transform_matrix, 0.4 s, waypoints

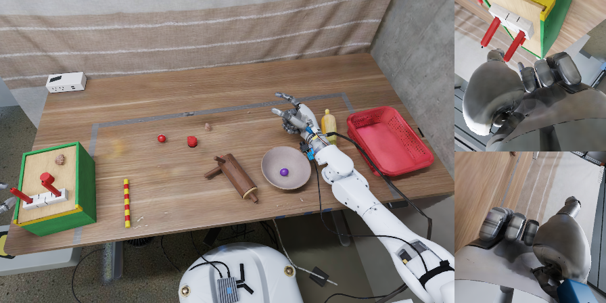R 651 -177 164, 42 91 6, -86 37 35, 95, tips -63 -111 233, -62 -224 231, -20 -142 134, 1 -143 131, 21 -149 124. L 447 579 206, 48 -72 -49, 81 58 -5, 41, tips -67 141 220, -68 192 220, -32 149 122, -11 150 120, 9 157 113. Camera 68 86 850, 53 -10 -84, -18 -98 0
right matrix: -0.292 -0.860 0.420 0.651 0.201 0.374 0.905 -0.177 -0.935 0.349 0.064 0.164; gripper: 0.095; thumb: -0.063 -0.111 0.233; index: -0.062 -0.224 0.231; middle: -0.020 -0.142 0.134; ring: 0.001 -0.143 0.131; little: 0.021 -0.149 0.124
left matrix: -0.326 0.812 0.485 0.447 0.373 0.582 -0.723 0.579 -0.869 -0.054 -0.493 0.206; gripper: 0.041; thumb: -0.067 0.141 0.220; index: -0.068 0.192 0.220; middle: -0.032 0.149 0.122; ring: -0.011 0.150 0.120; little: 0.009 0.157 0.113

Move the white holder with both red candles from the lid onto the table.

left matrix: -0.324 0.812 0.485 0.453 0.371 0.581 -0.725 0.568 -0.870 -0.055 -0.489 0.197; gripper: 0.040
